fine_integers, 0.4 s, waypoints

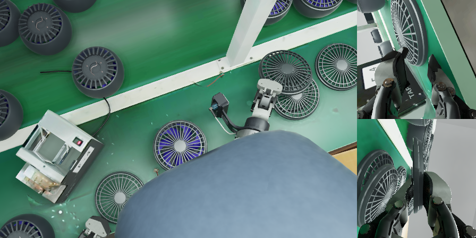R 323 -286 97, 71 -66 -24, 26 -7 96, 12. L 162 233 23, 52 -71 -47, -28 38 -88, 25. Camera 182 15 1024, 15 -6 -99, -38 -93 0
32338,-28582,9658,16372,8451,4910,1209,16220,23333,2331,-7635,23261,-14027,2468

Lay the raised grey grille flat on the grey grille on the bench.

28094,-26029,11286,15267,11120,8981,0,16236,23310,2340,-7633,23260,-14028,2638
